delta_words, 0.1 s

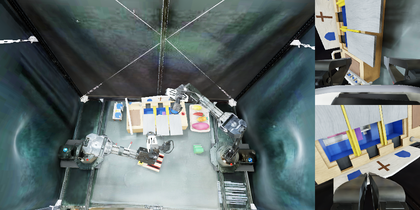R 119 1043 536, -35 93 11, -91 -36 18, 0. L -21 1118 301, -7 65 76, 5 76 -65, 65. Camera 1249, 2 90 43, 100 -3 0

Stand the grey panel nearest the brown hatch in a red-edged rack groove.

R right 0 L down 4 near 1 tipright 1 open 1
